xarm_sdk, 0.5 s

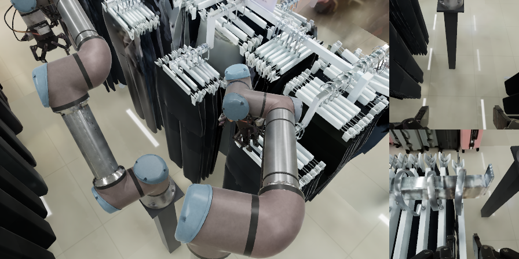R 344 96 1178, 0 -42 -91, -100 0 0, 30. L -41 875 1231, 0 -42 -91, -100 -1 0, 88. Camera -163 -208 2127, 34 43 -84, 79 -62 0
right.set_servo_cartesian([343.6, 96.0, 1177.7, -180.0, -25.1, -89.9])
right.set_gripper_position(289)
left.set_servo_cartesian([-40.7, 875.5, 1231.3, 179.8, -25.1, -89.2])
left.set_gripper_position(850)

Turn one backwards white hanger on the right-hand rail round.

right.set_servo_cartesian([344.2, 87.0, 1158.1, -180.0, -25.1, -89.8])
right.set_gripper_position(285)
left.set_servo_cartesian([-40.7, 875.6, 1231.2, 179.8, -25.0, -89.3])
